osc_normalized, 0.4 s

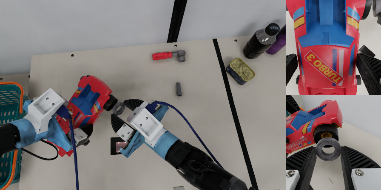R 318 3 184, 67 63 -39, 68 -73 1, 39. L 322 137 174, 38 -42 -82, -74 -67 0, 94. Camera 169 -44 723, 33 -3 -94, -11 -99 -1

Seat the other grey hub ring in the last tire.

[0.014, 0.041, 0.004, -0.019, 0.020, 0.003, 0.45, 0.000, 0.000, 0.000, 0.000, 0.000, 0.000, -0.11]
